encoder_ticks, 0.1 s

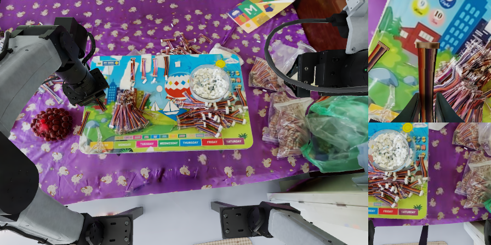R joints -13 78 99 -84 -7 -12, 278 -275 301, 46 2 -89, 1 -100 -1, 98. L joints -2 110 87 -66 1 -32, 365 217 78, 2 -1 -100, 50 -87 1, 15. Camera 91 -6 612, 33 -5 -94, -6 -100 3
1898,2935,3175,1090,1968,1911,98,2028,3301,3041,1297,2054,1689,15

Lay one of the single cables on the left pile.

1898,2935,3175,1090,1968,1911,98,1960,3286,3058,1272,2061,1985,12
